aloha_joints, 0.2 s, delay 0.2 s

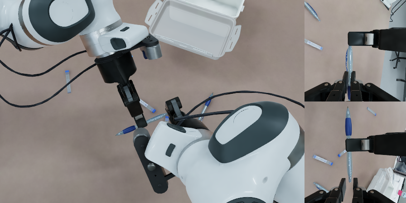R joints 43 1 27 -141 -79 144 22, 271 -56 169, 69 17 -70, 63 35 70, 17. L joints 5 36 -58 -117 -18 127 33, 255 16 158, -62 -35 -71, -69 -18 70, 8. Camera 0 -3 799, 43 -1 -90, 0 -100 1
[0.090, 0.632, -1.012, -2.039, -0.314, 2.212, 0.580, 0.10, 0.753, 0.020, 0.471, -2.463, -1.372, 2.510, 0.376, 0.20]

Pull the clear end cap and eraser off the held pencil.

[0.090, 0.632, -1.012, -2.039, -0.314, 2.213, 0.580, 0.00, 0.751, 0.014, 0.466, -2.470, -1.379, 2.516, 0.379, 0.03]
